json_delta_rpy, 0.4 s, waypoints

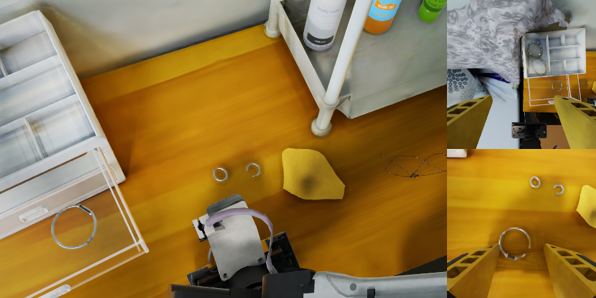R 175 -67 16, 53 -6 -85, 0 -100 8, 65. L 282 268 310, 47 -2 -88, -1 -100 2, 94. Camera 68 1 743, 32 -14 -94, -39 -92 0

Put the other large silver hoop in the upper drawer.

{"right": {"position": {"x": 9.1, "y": 17.1, "z": 17.3}, "rotation": {"roll": 4.1, "pitch": 16.8, "yaw": -3.2}, "grip": 0.70}, "left": {"position": {"x": 0.0, "y": -0.1, "z": 0.2}}}
